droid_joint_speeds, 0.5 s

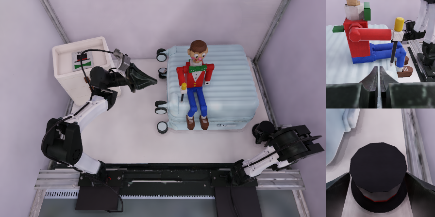R joints -73 103 16 53 -72 -32, 226 -499 44, 99 5 -16, 5 -100 -2, 84. L joints -17 87 59 55 71 -27, 303 43 360, 1 -99 16, -100 -1 1, 0. Camera -198 -24 971, 52 4 -85, 1 -100 -4

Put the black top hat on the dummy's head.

[0.07, 0.19, 0.01, 0.25, 0.07, 0.06, 0.01, 0.00, 0.00, 0.00, 0.00, 0.00, 0.00, 1.00]
